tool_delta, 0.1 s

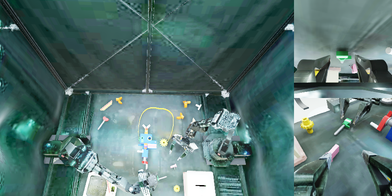R 198 1166 183, -56 34 -76, -81 -1 59, 49. L 69 1209 43, 72 66 22, -28 -1 96, 46. Camera 1231, 2 90 44, 100 -2 0

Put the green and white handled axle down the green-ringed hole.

R500500500500500500501 L507499509500500501499
